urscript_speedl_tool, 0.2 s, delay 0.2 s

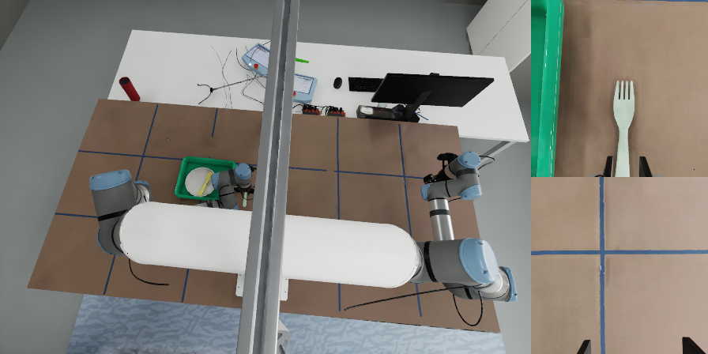R 893 1402 551, 6 100 3, 100 -6 -7, 87. L -96 1568 557, 0 100 0, 100 0 -8, 31. Camera 1610, 1 92 39, 100 -1 0

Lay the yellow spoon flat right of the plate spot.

speedl(in_tool([0.000, 0.000, 0.000, 0.00, 0.00, 0.00]), a=5) # right
rq_move(1) # right
speedl(in_tool([-0.002, 0.000, 0.002, 0.00, 0.00, 0.00]), a=5) # left
rq_move(167) # left
